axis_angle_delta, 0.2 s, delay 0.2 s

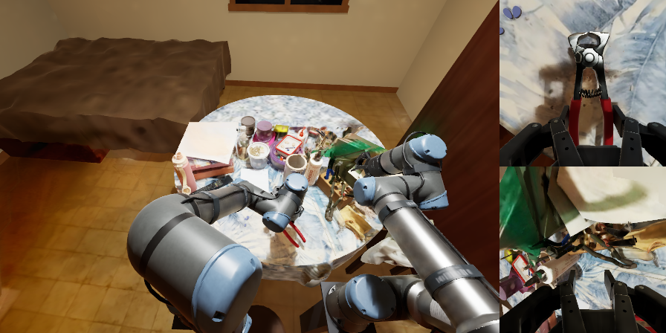R 407 -331 248, 39 18 -90, -88 -21 -43, 42. L 287 -70 51, 0 0 -100, 55 -83 0, 59. Camera -125 64 937, 64 3 -77, 3 -100 -2

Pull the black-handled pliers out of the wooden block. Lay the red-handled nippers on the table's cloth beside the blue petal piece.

right position: -0.9 1.6 -2.1; rotation: -0.81 0.15 0.57 12.4; gripper: 6.5
left position: -0.2 2.7 -0.1; rotation: -0.05 -0.04 1.00 4.4; gripper: 1.9
